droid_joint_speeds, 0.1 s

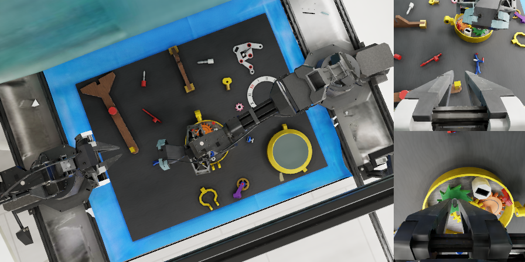R joints 8 36 -14 0 68 18, -71 27 53, 0 0 -100, 98 -18 0, 5. L joints 1 -66 69 -3 32 3, 2 248 202, 0 -82 -58, -100 -1 1, 15. Camera -108 43 1361, 7 -2 -100, -35 -94 0

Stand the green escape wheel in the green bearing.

[0.00, -0.02, 0.03, 0.00, -0.01, 0.01, 0.68, 0.00, 0.00, 0.00, 0.00, 0.00, 0.00, 0.71]
